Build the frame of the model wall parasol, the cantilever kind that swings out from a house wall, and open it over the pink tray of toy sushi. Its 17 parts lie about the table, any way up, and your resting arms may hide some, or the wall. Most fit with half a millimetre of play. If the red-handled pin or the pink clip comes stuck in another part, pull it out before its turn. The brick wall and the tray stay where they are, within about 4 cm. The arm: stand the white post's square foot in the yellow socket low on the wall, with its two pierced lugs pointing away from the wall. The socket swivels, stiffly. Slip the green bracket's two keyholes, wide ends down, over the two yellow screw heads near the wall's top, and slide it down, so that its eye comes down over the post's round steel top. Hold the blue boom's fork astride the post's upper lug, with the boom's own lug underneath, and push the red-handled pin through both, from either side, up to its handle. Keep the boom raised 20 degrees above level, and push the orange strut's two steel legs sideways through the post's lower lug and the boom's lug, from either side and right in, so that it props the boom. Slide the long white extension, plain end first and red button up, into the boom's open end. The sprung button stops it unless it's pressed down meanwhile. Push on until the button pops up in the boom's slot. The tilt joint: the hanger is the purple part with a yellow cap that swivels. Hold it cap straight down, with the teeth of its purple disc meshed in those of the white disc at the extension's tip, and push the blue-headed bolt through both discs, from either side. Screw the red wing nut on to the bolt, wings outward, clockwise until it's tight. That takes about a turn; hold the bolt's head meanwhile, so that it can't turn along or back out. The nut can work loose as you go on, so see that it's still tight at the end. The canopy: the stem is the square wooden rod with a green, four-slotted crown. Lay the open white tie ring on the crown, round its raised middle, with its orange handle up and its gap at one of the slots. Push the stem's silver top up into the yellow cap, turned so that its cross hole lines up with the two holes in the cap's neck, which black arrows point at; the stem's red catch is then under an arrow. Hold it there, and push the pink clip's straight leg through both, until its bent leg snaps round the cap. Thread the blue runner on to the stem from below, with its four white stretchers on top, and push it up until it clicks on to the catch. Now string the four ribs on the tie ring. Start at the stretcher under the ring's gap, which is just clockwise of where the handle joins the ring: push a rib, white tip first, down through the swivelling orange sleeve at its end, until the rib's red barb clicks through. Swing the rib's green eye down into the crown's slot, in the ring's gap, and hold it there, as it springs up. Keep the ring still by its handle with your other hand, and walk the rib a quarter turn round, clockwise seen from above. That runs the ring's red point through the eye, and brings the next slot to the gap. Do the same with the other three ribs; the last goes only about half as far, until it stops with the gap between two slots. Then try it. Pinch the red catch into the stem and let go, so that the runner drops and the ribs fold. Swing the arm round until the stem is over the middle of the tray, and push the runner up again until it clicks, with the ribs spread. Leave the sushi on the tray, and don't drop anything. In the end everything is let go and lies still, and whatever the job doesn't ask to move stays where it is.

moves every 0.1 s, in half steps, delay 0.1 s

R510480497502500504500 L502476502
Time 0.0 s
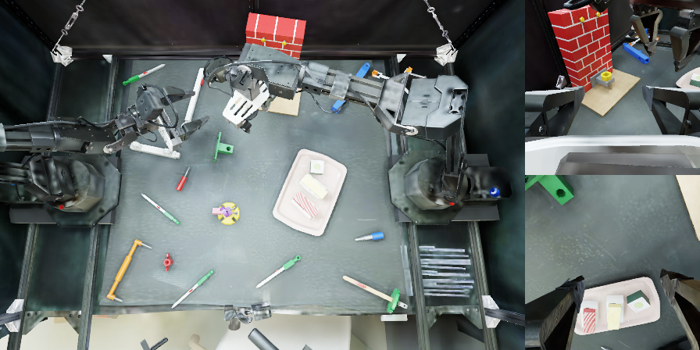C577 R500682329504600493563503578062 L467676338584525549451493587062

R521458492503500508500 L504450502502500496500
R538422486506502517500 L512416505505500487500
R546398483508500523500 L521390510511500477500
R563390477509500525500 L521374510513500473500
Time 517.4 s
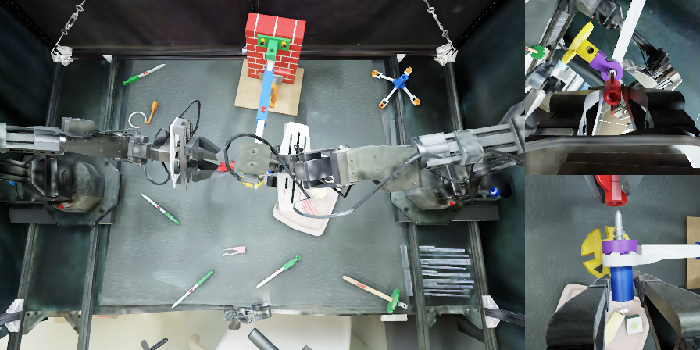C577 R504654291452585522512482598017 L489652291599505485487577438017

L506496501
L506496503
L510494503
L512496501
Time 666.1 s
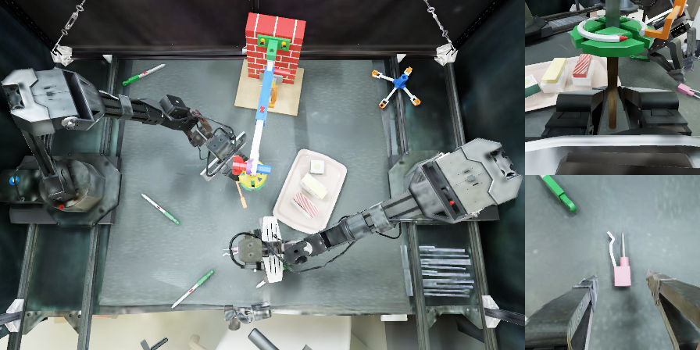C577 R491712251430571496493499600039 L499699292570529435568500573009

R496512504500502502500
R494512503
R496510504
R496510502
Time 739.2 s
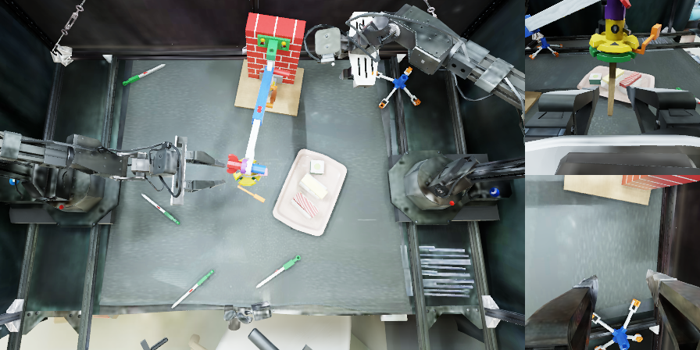C577 R554670360480595523498477597039 L482677295597524499501497600029

R560524526493500487500 L496514500
R573528534493502487500 L496514502
R554522524493504489500 L496514502
R556522520493502489500 L496516500
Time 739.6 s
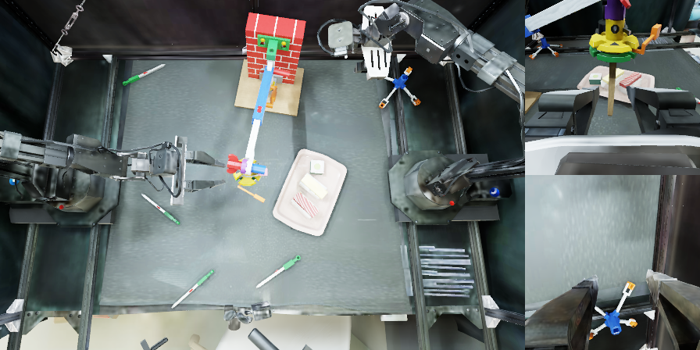C577 R564673365486597520497479598039 L482677295597524499501497600029

R563524517491498489500 L496514500
R580528525489500489500 L496514500
R559522516491502491500 L496516502
R557522510491502493500 L496514502
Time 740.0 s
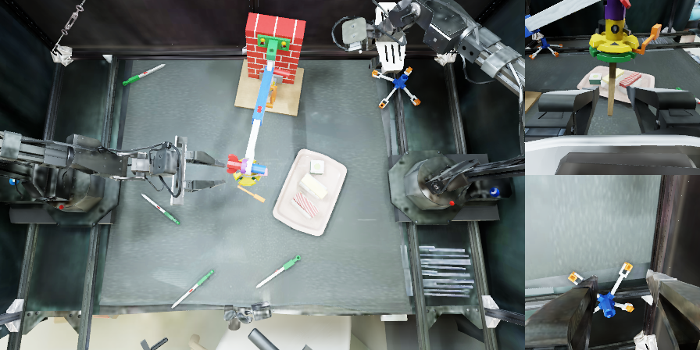C577 R574676369491598517495483598039 L482678295597524499501497600029

R564526507489500493500 L496512502
R581530511487500491500 L496512500
R559522508491502493500 L496512500
R558522502488500495500 L496512500
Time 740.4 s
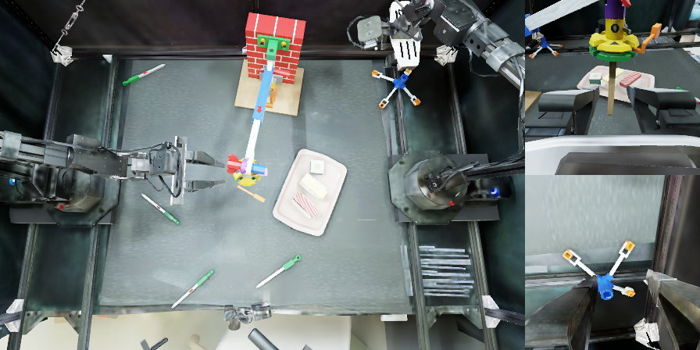C577 R585678371495599512494487599039 L482678295597524499501497600029

R565526497487498495500 L496512502
R583530499485500492500 L496510500
R559524496488502495500 L498512500
R553526492488500497500 L498510502
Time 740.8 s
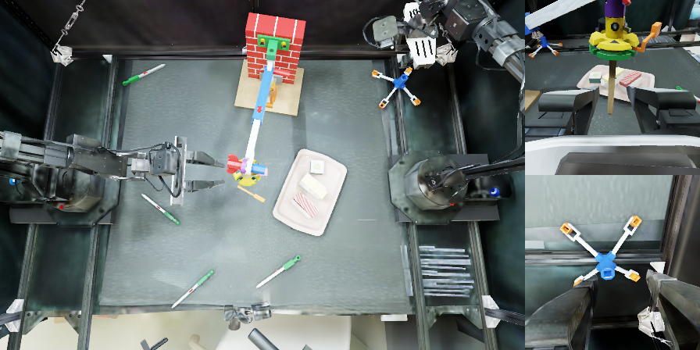C577 R596682372498600507493493599039 L482678295597524499501497600029

R552530487486498499500 L498510500
R558530488486500499500 L498510500
R552528487488502499500 L498510500
R533520489490500499500 L498508502
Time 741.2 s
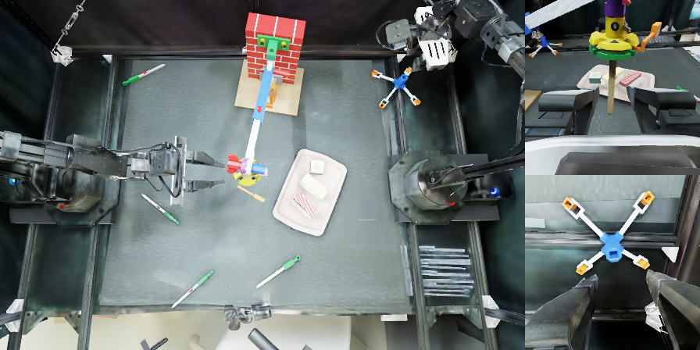C577 R605685371499600502491498600039 L482678295597524499501497600029

R515526492492498499500 L498508502
R505530490494498499500 L498510502
R501530490 L498510500
R501526492 L498508500
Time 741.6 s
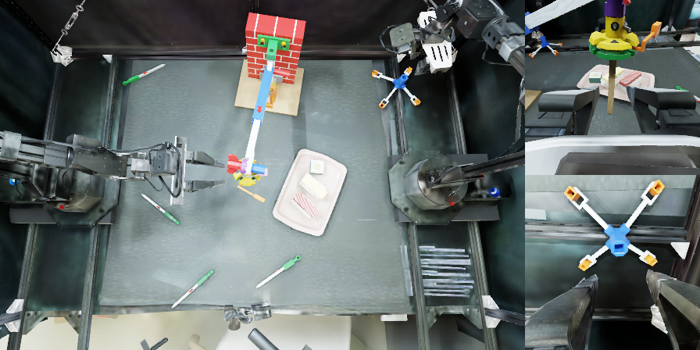C577 R606688371499600500491500600039 L482678295597524499502497600029

R501524492496498500500 L498510500
R501524492 L498510502
R499524492496496500500 L498510502
R501522492496496500500 L498508502
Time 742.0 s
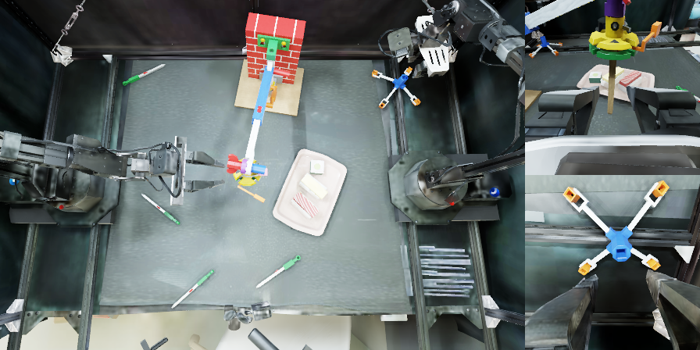C577 R606691370499600500490500600039 L482678295597524499502497600029

R501516494 L498508500
R501512494 L498510500
R501508494 L498510500
R499506492 L498508500
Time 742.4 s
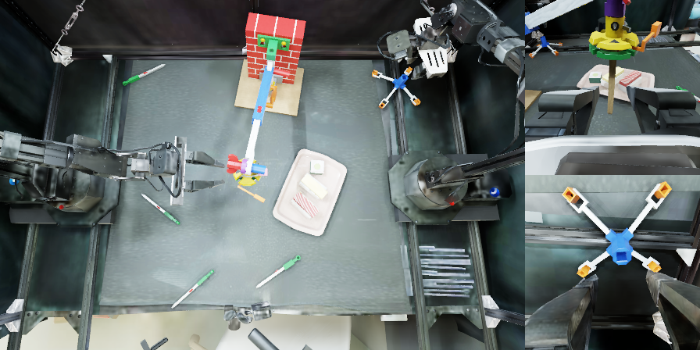C577 R606693370499600500489500599039 L482678295597524499502497600029

R499506492 L500508500
R499506492 L498508500
R499506492 L498508502
R501506492 L498510502
R501508492 L498510500
R501506494 L498508498
R499506494 L498508500
R501506494 L498508500
R501506492 L498510500
R501506494 L498508500
R501506494 L498508500
R501506494 L498510500
R501506494 L498508500
R501506494 L498508500
R501506494 L498508500
R501506494 L498508502
R499508492 L498508502
R499506492 L498508500
R501506494 L498510500
R501506492 L498508500
R499506494 L498510502
R499512492 L498510502
R497518494496498500500 L498508500
R495520493496496500500 L498510500
R494522495494496499500 L498508500
R497524494494496497500 L498510502
R497522494 L498508500
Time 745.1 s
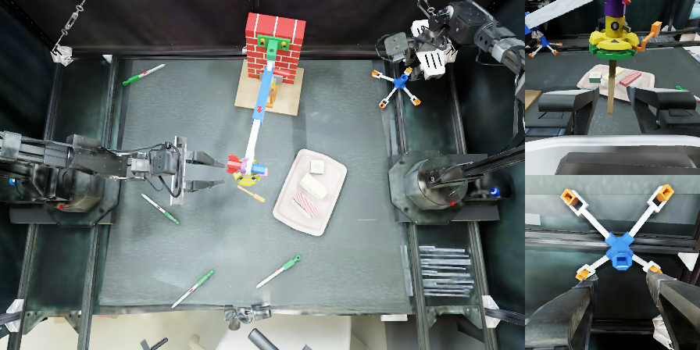C577 R606695371499600500488500599039 L482678295597524499502497600029

R499522494 L498508500
R498522496 L498508500
R499520494 L498510502
R499520494 L498508502
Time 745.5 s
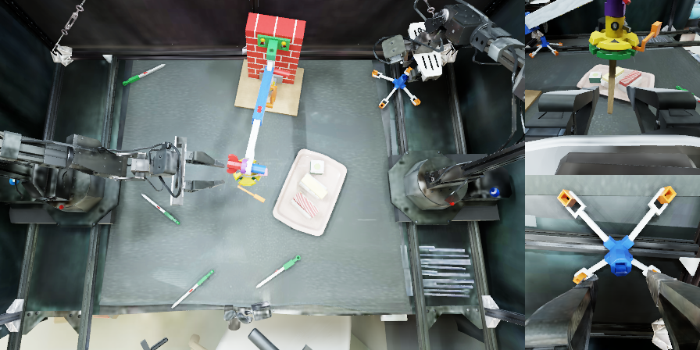C577 R606698371500600500488500599039 L482678295597524499502497600029

R499522494 L498510500
R498518496 L498508500
R499520494 L498508502
R499522492 L498510502
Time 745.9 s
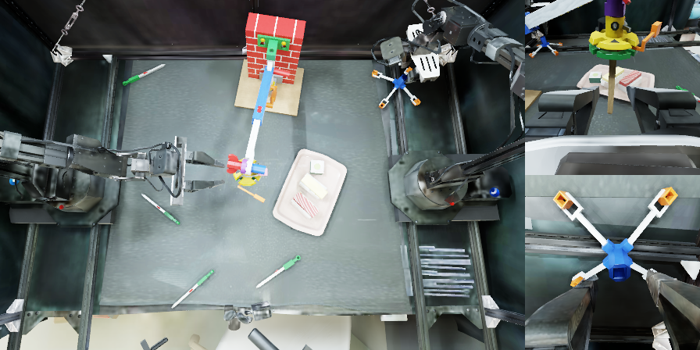C577 R606700372500600500488500599039 L482678295597524499502497600029

R499522490 L498510502
R499522490 L498510500
R499522490 L498510500
R499522492 L498510500
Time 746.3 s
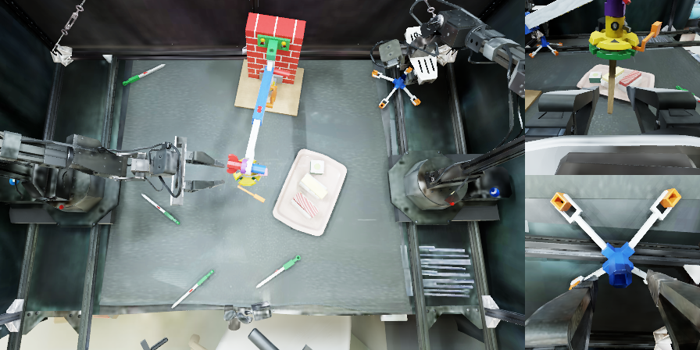C577 R606702372500600500488500599039 L482678295597524499502497600029

R503516492 L498510502
R505508494498502500500 L498510502
R505504494 L500506502
R503504494 L500506500
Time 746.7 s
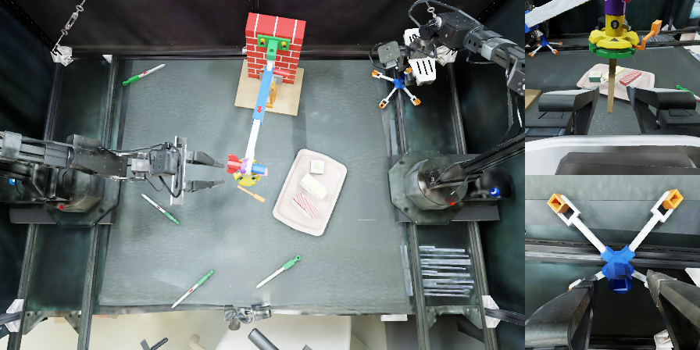C577 R606704372500600500488500599039 L482678295597525499502497600029

R503504492 L500506500
R503504492 L500506500
R503504492 L500506500
R503504494 L500506500
R503504492 L500506502
R503504492 L500504500
R503504492
R503504490
R503504492 L500504502
R503504494 L500504500
R503504494
R503502494 L500504502
R503502492
R503504494
R503504494
R503504492
R503504492 L498504500
R503502492
R503504492
R503504492
R503504492
R503504492
R503504492
R503504492496500500460
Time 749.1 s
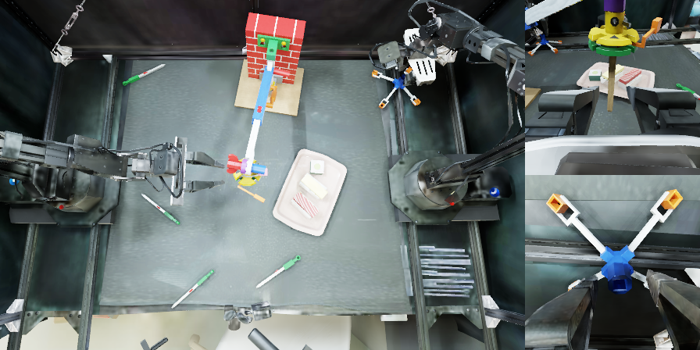C577 R606704372500600500488500599039 L482679295597526499502496600029

R503504492498500500460
R503504492498502500475
R503504492496502500481
R503504492496500500481
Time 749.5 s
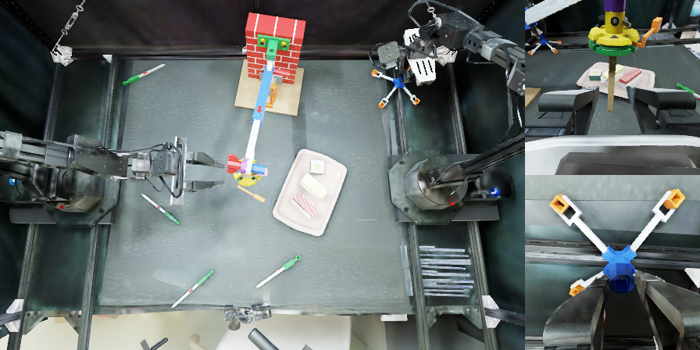C577 R606704372500600500488500599020 L482679295597526499502496600029

R503504492498500500481
R503502492
R503502494
R503504492
R503504492
R503502492
R503504492
R503502492
R503502492
R503502492
R503502492
R503502492
R503504492
R503502492
R503502492
R503502492
R503504492
R503502492
R503504492
R503502492
R503502490
R503502492
R503502492
R503504492
R503502492
R502500496
R503502494
R502502496
R502502496
R500488496 L498474496504504496500
R500474496 L495448487511508493500
R500460496 L490426485515510490506
R499450506 L488416485518510486506
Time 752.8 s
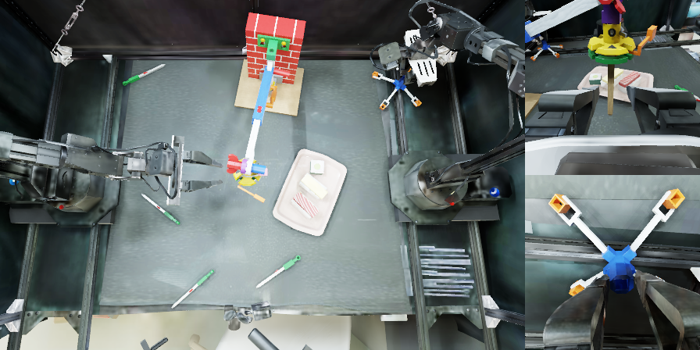C577 R606702370500600498488502599020 L480673294597523498504492600031

R499452508 L490416483518510486500
R481434506504500504490 L492408483524510482500
R462414500503500508490 L494396481529512477500
R438420493502500516490 L502406480529512477505
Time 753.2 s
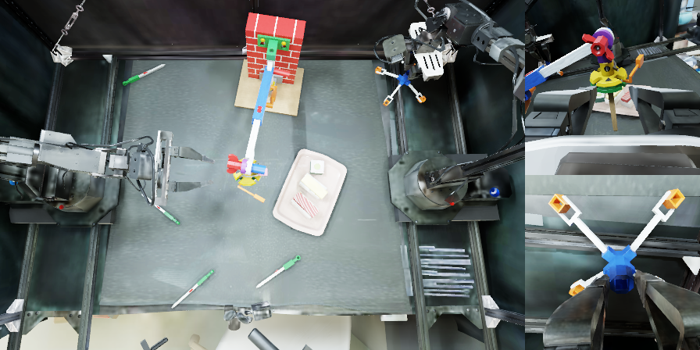C577 R604692370498600498488502599020 L477659292599514495508477597034

R423440486502498520490 L510426481526510479505
R417456483502500520490 L516438482524508480500
R416460479500498520490 L522448480522508480500
R416460477500498522490 L526450481520506478500
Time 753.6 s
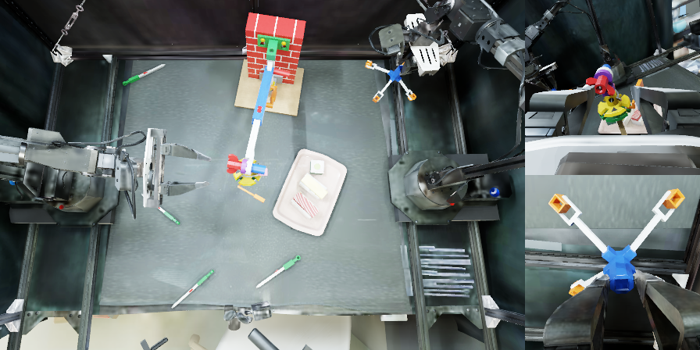C577 R592685366488599498488501599020 L479649289600504491510461591038

R416460473497498524490 L528456479520508480500
R417458471497498524490 L530460479520506480500
R419458467498498522490 L532464479522506480500
R419458465496496522490 L532466479520506478500
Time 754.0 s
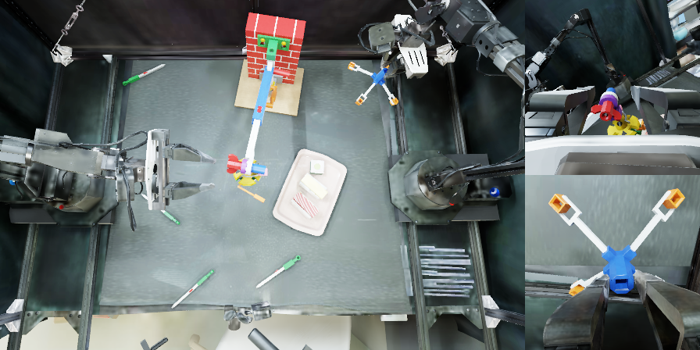C577 R581680361477597495487502599020 L482643286599496488508449586038

R421458463495496524490 L534472480520504480500
R422456461493496523490 L534474480520504478500
R424456458493496523490 L537474478520504478500
R426454454493494523490 L534476480518502478500
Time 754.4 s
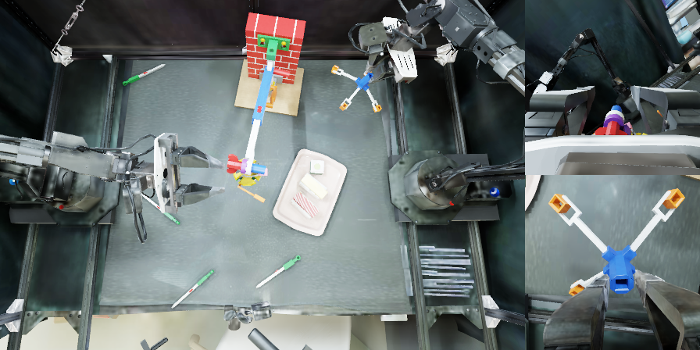C577 R567674353464593490484504599020 L488640283598485484503435576038

R427454452491494523490 L534480480518500478500
R429456450491496523490 L532482479519500476500
R431452446489494523490 L532484481519500476500
R435452445489494523490 L530484481518498478500
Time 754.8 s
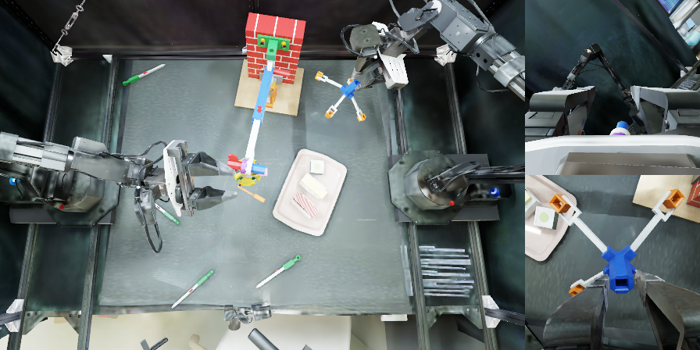C577 R556668345454587484481507598020 L493639280595475481494426567038

R438452441488494521490 L530486483518498478500
R440452439488492521490 L528486481518496478500
R443450436486492521490 L528488481519496476500
R446448436486492521490 L528488481517496476500
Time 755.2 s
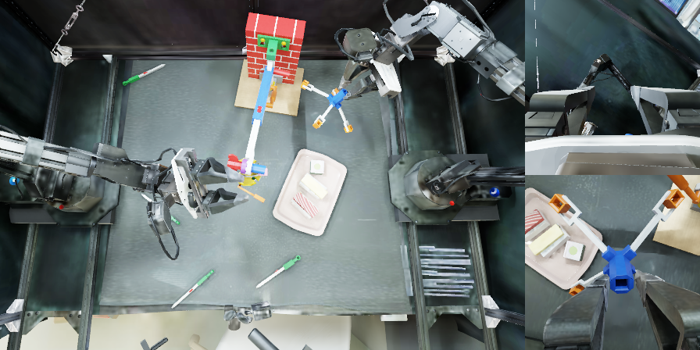C577 R547662335446580476476512596020 L497639277592467480483419556038

R451448432486492521490 L530488481514496477500
R453446433484490520490 L531486477512496479500
R455446431484490520490 L533488475512496481500
R459444429482490520490 L533480475505498487500
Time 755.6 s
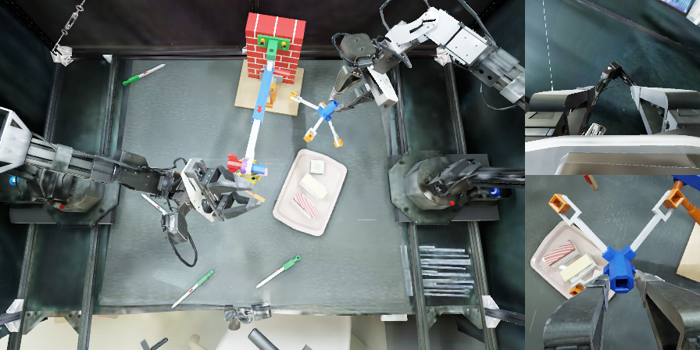C577 R540655324439572467470518594020 L502639274588458479472416547038

R463444428482490520490 L535474478501502494500
R466444426482488520490 L535470478
R470444422480488518490 L524476484
R476446423478488516490 L511482491
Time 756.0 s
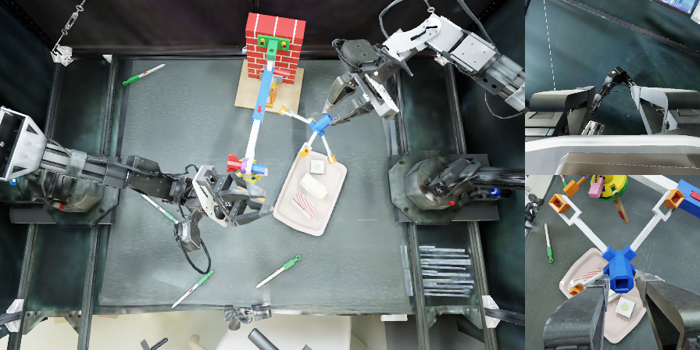C577 R535647314435563458464522591020 L507636271588457478470416546038

R478446423478486516490 L505486492
R482446422478484516490 L502486496
R486444420476484516490 L502486496
R488444422476484516490 L502486496
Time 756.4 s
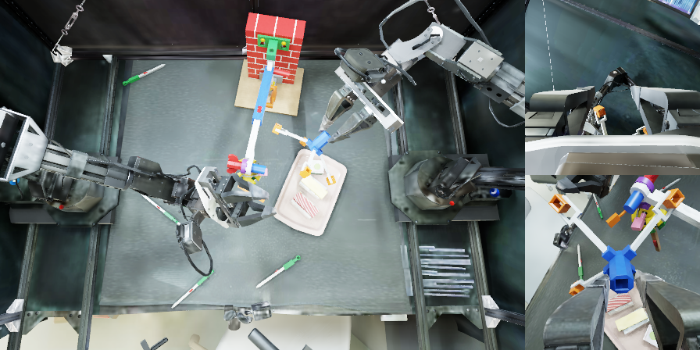C577 R532638300433551445454529584020 L508636271588457478471416546038

R492444421474484515490 L502486496
R496444423472482513490 L502486496
R498446425474482513490 L502486496
R500446428472480513490 L502486496
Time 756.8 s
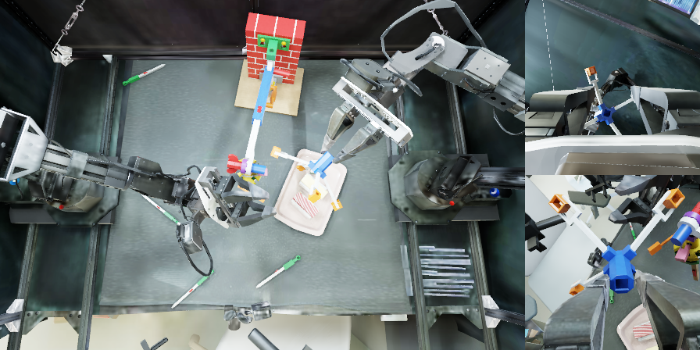C577 R532629287436538433444535575020 L508636271588457478471416546038

R504444424470478513490 L502488496
R505454438475482509490 L502488496
R503456438471480511490 L500490498
R503454436466476513490 L500492498
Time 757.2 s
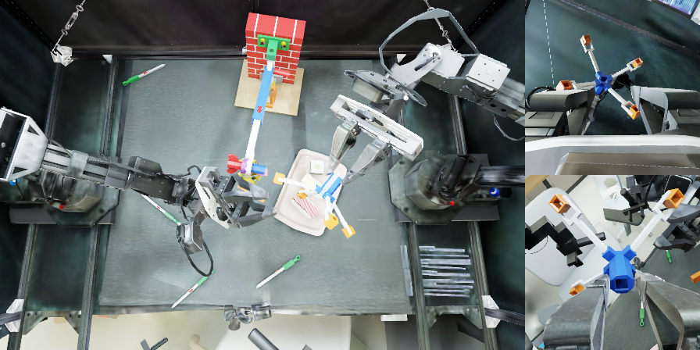C577 R532622276441523423434541563020 L508636271588457478470416546038

R494464439462474514490 L500490498
R483478450462474514490 L500492496
R461508474460480514490 L500490498
R447528490460486514490 L500492498
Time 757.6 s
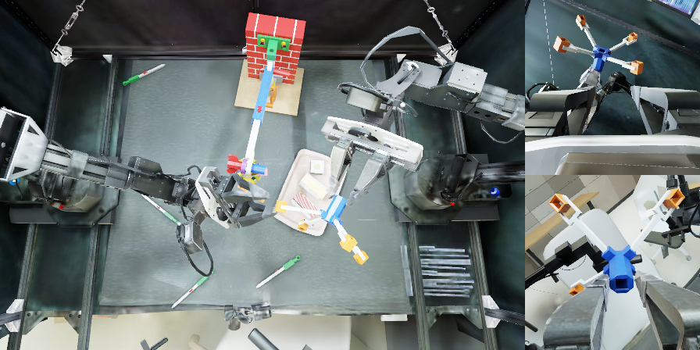C577 R530619267452502412422545543020 L508636271588457478470416546038

R454528499469492509490 L500492496
R460528502473496507490 L500492496
R466526502475498507490 L500492500
R468526503477500506490 L500490498
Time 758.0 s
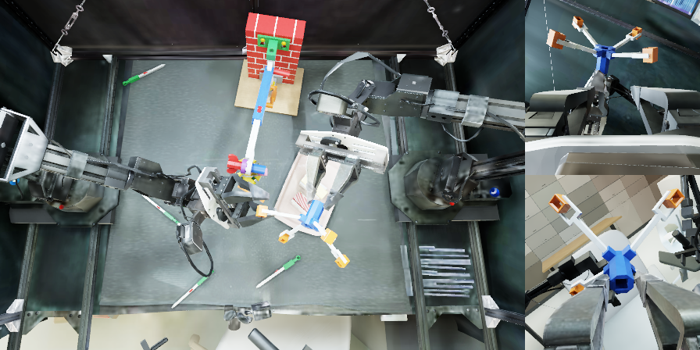C577 R523625268455485412419547534020 L508635270587457478470416546038

R474520501481500504490 L500494500
R480516502485502504490 L500494500
R484512500487500505490 L500492498
R486510501490500503490 L500494500
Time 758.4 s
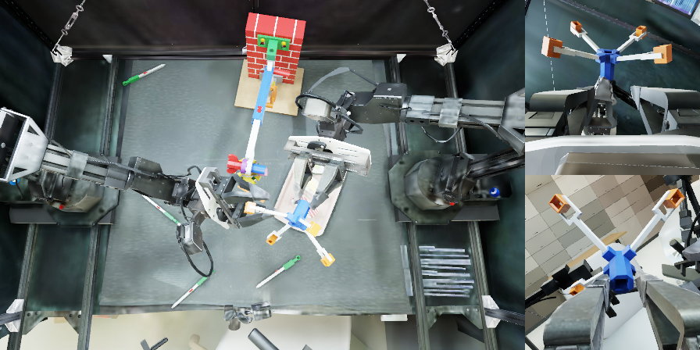C577 R519629268453477414418548532020 L508635270587457478470416546038

R488508499492500503490 L500492498
R488508499492502503490 L500494498
R488510499492500503490 L500492500
R492506499494500503490 L500494498
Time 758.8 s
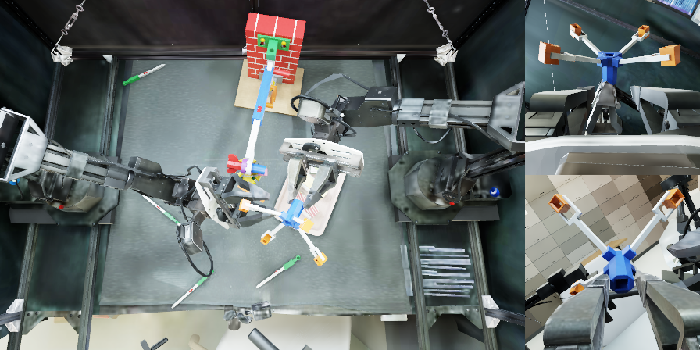C577 R517631269453474416418548531020 L508635270587457478470416546038

R494504499 L500494500
L500492500
R500498496 L500494500
R500498496 L500492498
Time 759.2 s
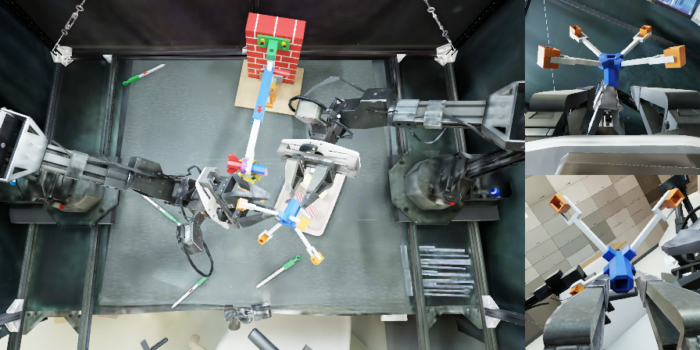C577 R516632269452473416418548531020 L508635270587457478470416546038

L500494498
R500498496 L500494498
R500496496 L500494500
R500496496 L500492498
R500496496 L500494500
R500496496 L500492500
R500496498 L500492500
R500496496 L500492500
L500494500
L500494500
L500492500
L500494498
L500494498
L500494500
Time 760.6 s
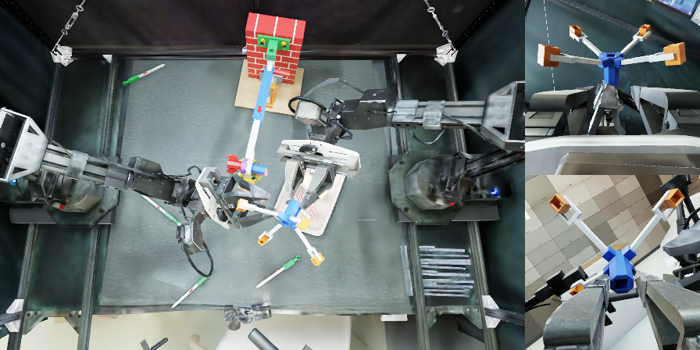C577 R516632269453472416418548530020 L508635270587457478470416546038

L500494500
L500492498
L500492498
L500494498
L498492498
L500492500
L500494500
L504492496
L509490493
L511490491
L513490491
L515488494498502498500
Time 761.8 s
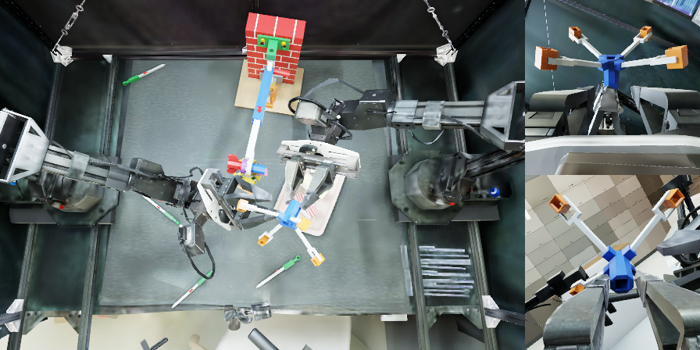C577 R516632269453472416418548530020 L509634269587457478470417546038

L511490493
L511488493
L513488493
L513488491
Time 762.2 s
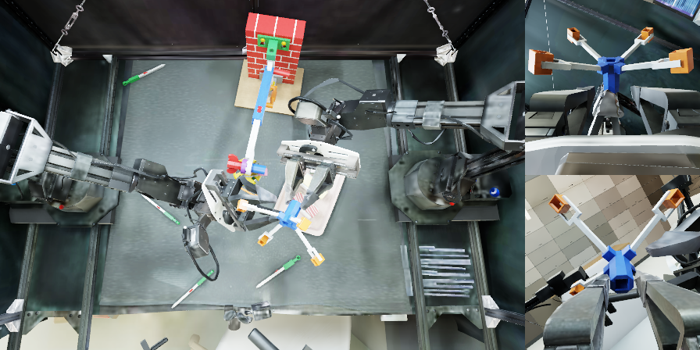C577 R516632269453472416418548530020 L511633268587456478470417546038

L513488491
L513488491
L511490493498502498500
L511490495
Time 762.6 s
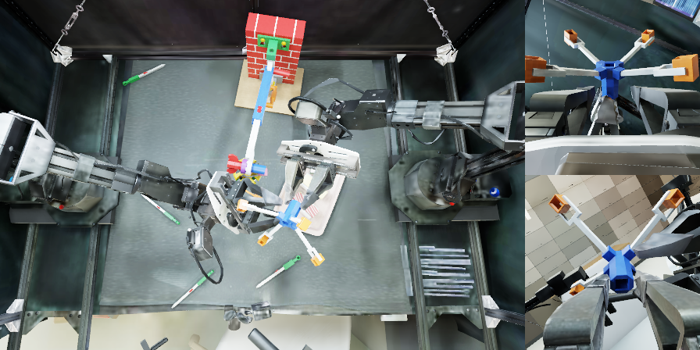C577 R516632269453472416418548530020 L513632267587456477470417547038

L513488495
L513486495
L515488496
L515486496
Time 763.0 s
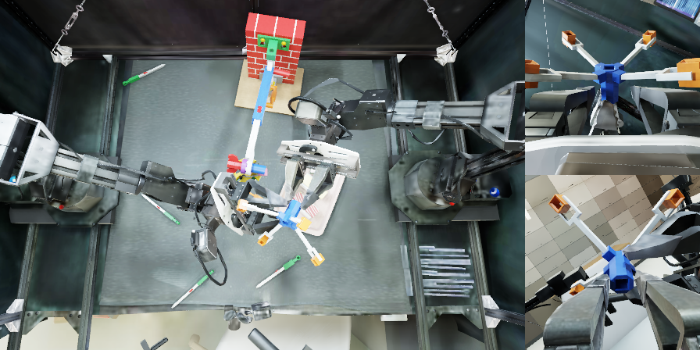C577 R516632269453472416418548530020 L516631267587456477470417547038

L513484495
L508490497
L503492494
L500494498
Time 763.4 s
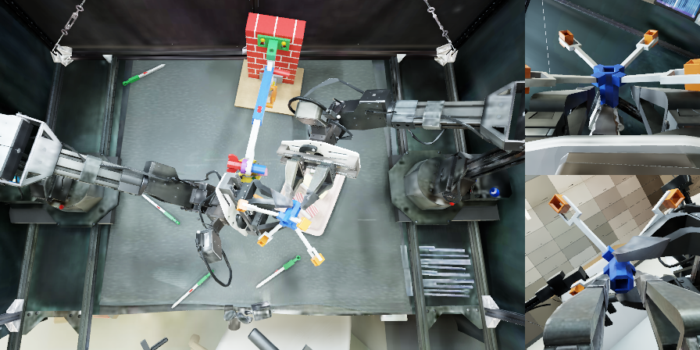C577 R516632269453472416418548530020 L517631266587456477470417546038

L500492498
L498492498
L500490500
L500492498
L500494498
L500494498
L498492498
L500492500
L500492498
L498492498
L498492498
L500492500
L500490500
L500492500
L500494500
L500490498
L498492498
L498492498
L500490498
L500492500
L500494498
L500492500
L500490500
L498492498
L501490506
L505492511498498500500
L503488510
L503488508
L503486508
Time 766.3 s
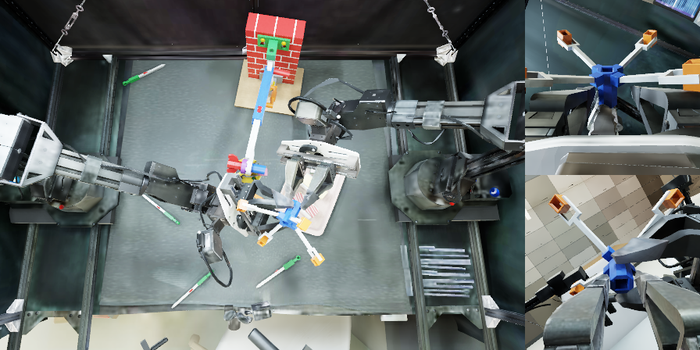C577 R516632269453472416418548530020 L518631266587456477470417547038

L503486508
L501486508
L500490502
L498492496498502498500
L496492496
L498492496
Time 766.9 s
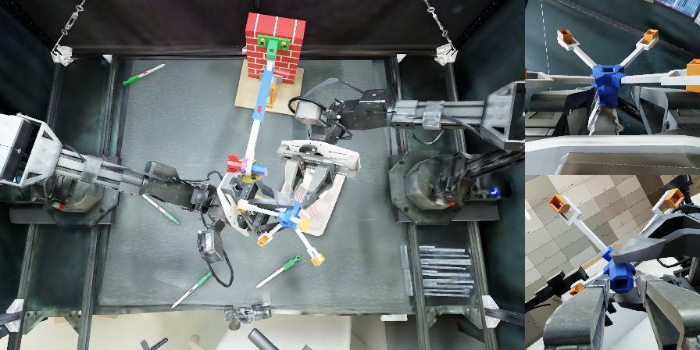C577 R516632269453472416418548530020 L518630266587456477470417547038

L498494496
L498492498
L498492498
L498492498
L498492498
L498492498
L498492498
L500494500
L500492500
L500496500
L500494500
L500494500
L500494500
L500496500
L498496500
L498494498
L500496500
hold
L498496500
L498494500
L498494500
L500494500
hold
L498496500
L498494500500500500461
L498494500500500500461
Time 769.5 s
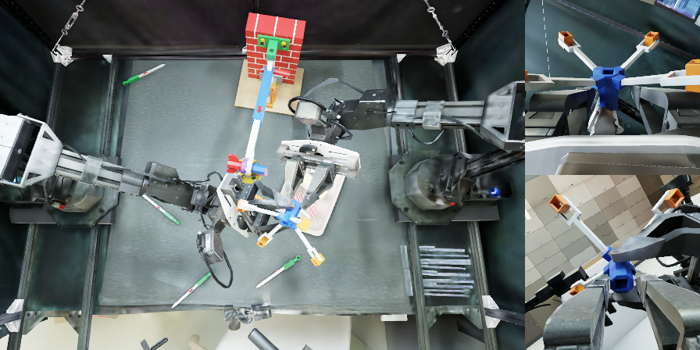C577 R516632269453472416418548530020 L518630266587455477470417547025

L500496502500500500475
L500500500502500500481
L500500498502500500481
L500500500500500500481
